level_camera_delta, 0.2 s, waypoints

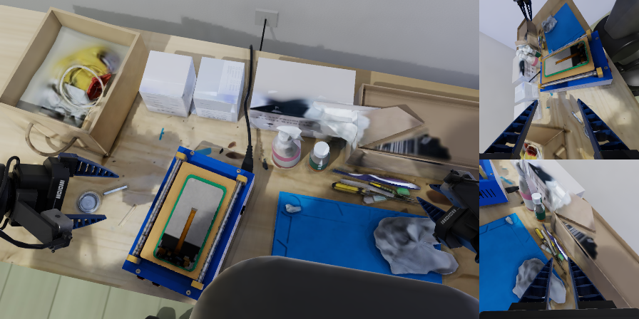R 345 713 169, -31 76 57, 71 -22 67, 29. L -229 663 156, 74 66 13, -34 54 -77, 77. Camera 848, 0 95 32, 100 0 0

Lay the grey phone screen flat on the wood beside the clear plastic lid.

R489503504497495496499 L512500499504511506501
